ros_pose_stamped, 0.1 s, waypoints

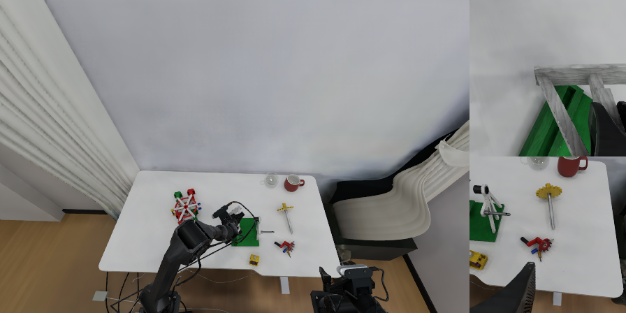R 93 -302 346, 75 5 -66, 9 -100 2, 100. L 369 55 121, 63 -7 -78, 46 -77 44, 11. Camera -63 62 1103, 66 -1 -75, 1 -100 2
right_pose: {position: {x: 0.0934, y: -0.3023, z: 0.3461}, orientation: {x: -0.910, y: -0.046, z: -0.411, w: 0.009}}
right_gripper: {position: 0.0998}
left_pose: {position: {x: 0.3692, y: 0.0553, z: 0.1208}, orientation: {x: 0.891, y: 0.308, z: 0.302, w: 0.145}}
left_gripper: {position: 0.0107}

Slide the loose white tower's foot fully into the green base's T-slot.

right_pose: {position: {x: 0.0934, y: -0.3025, z: 0.3462}, orientation: {x: -0.910, y: -0.046, z: -0.411, w: 0.009}}
left_pose: {position: {x: 0.3492, y: 0.0451, z: 0.1408}, orientation: {x: 0.856, y: 0.424, z: 0.199, w: 0.219}}
left_gripper: {position: 0.0000}
